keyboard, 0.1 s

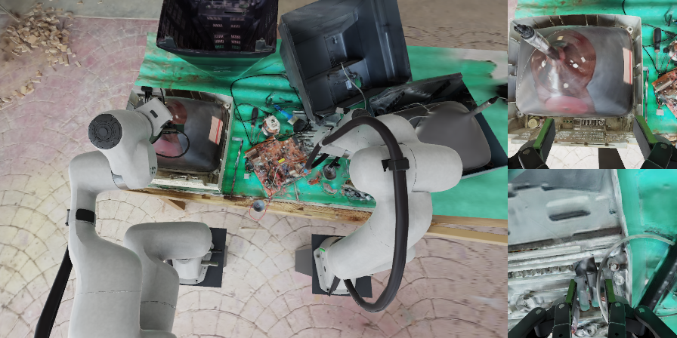R 391 1127 518, 3 98 18, 99 0 -15, 36. L -282 761 398, 1 87 49, 100 2 -6, 91. Camera 1172, 1 95 32, 100 -1 0

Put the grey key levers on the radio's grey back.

R> x31
